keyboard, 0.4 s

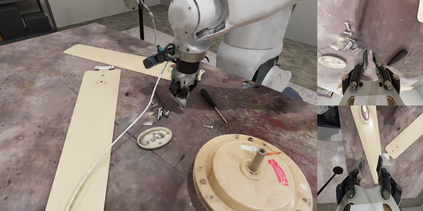R -71 183 758, 23 91 -35, -61 -15 -78, 41. L 62 357 445, -6 100 7, 74 0 68, 11. Camera 384, 0 65 76, 100 0 0

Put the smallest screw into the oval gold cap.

L> f8 w1 x1
